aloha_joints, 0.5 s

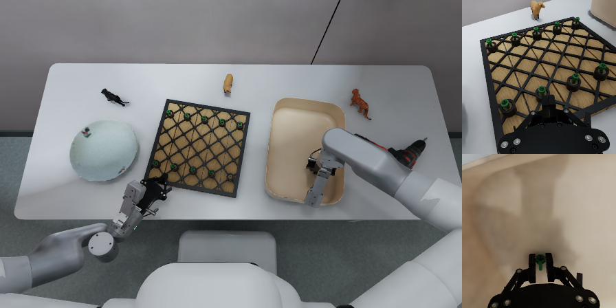R joints 93 59 -115 -103 -19 -22 70, 373 -315 19, 2 -15 -99, 34 93 -13, 13. L joints -63 84 126 -126 -50 -28 30, 341 190 76, 82 -48 -31, -50 -86 0, 0. Camera 138 -9 909, 32 -1 -95, 0 -100 1
[-1.093, 1.463, 2.203, -2.204, -0.867, -0.490, 0.517, 0.00, 1.618, 1.022, -2.015, -1.791, -0.330, -0.381, 1.224, 0.19]

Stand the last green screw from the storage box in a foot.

[-1.093, 1.463, 2.203, -2.204, -0.867, -0.490, 0.517, 0.00, 1.618, 1.024, -2.015, -1.790, -0.329, -0.382, 1.224, 0.11]
